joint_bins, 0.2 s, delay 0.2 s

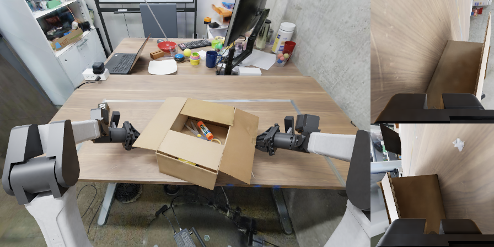R joints -15 114 66 -6 -56 46, 425 -199 76, 54 72 -45, -32 -32 -89, 0. L joints 13 123 80 -23 59 -31, 433 187 61, 39 -79 -47, 27 -39 88, 0. Camera 17 26 616, 68 2 -73, 2 -100 -1

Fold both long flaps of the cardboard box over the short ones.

130 119 151 94 133 125 0 126 124 145 107 124 129 0
